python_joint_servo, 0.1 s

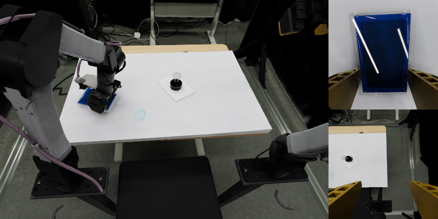R joints -13 76 98 -83 -6 -11, 274 -351 329, 50 1 -86, 1 -100 0, 94. L joints -19 107 61 -44 -17 -89, 312 254 16, 10 28 -96, 94 -34 0, 86. Camera -158 59 579, 59 -6 -80, -7 -100 3
right.servo_j([-0.220, 1.321, 1.714, -1.451, -0.112, -0.189])
right.gripper.move(0.094)
left.servo_j([-0.335, 1.871, 1.067, -0.766, -0.289, -1.554])
left.gripper.move(0.086)

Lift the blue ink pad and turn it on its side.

right.servo_j([-0.192, 1.333, 1.688, -1.427, -0.166, -0.133])
left.servo_j([-0.335, 1.822, 1.056, -0.758, -0.289, -1.550])
left.gripper.move(0.074)
